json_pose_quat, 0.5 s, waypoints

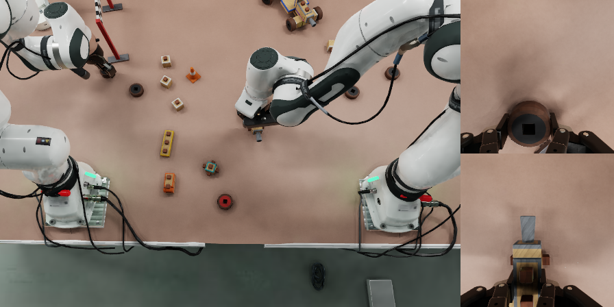R 217 -81 48, -5 -1 -100, -15 99 0, 32. L 428 479 10, 7 -6 -100, 57 82 0, 52. Camera -264 -1 1123, 31 1 -95, 1 -100 0
{"right": {"position": [0.217, -0.081, 0.048], "rotation": [0.027, 0.075, -0.997, 0.002], "gripper": 0.032}, "left": {"position": [0.428, 0.479, 0.010], "rotation": [0.043, 0.300, 0.953, -0.016], "gripper": 0.052}}

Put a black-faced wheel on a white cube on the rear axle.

{"right": {"position": [0.215, -0.082, 0.039], "rotation": [0.032, 0.075, -0.997, 0.002], "gripper": 0.000}, "left": {"position": [0.420, 0.475, 0.051], "rotation": [0.039, 0.318, 0.947, -0.014], "gripper": 0.011}}
